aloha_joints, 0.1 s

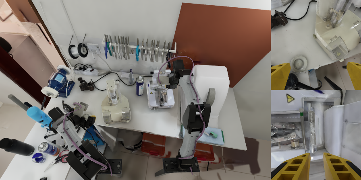R joints 2 117 109 -58 -12 -90, 485 -182 178, 39 22 -90, 91 2 40, 20. L joints 44 77 53 -48 45 62, 274 333 170, 66 -36 -67, -45 -89 4, 94. Camera -91 49 1000, 54 -2 -84, -2 -100 0
[0.772, 1.345, 0.931, -0.841, 0.793, 1.084, 0.99, 0.028, 2.042, 1.894, -1.007, -0.210, -1.570, 0.22]

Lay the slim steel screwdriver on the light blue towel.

[0.772, 1.345, 0.931, -0.841, 0.793, 1.084, 1.00, 0.030, 2.083, 1.895, -1.092, -0.176, -1.587, 0.21]
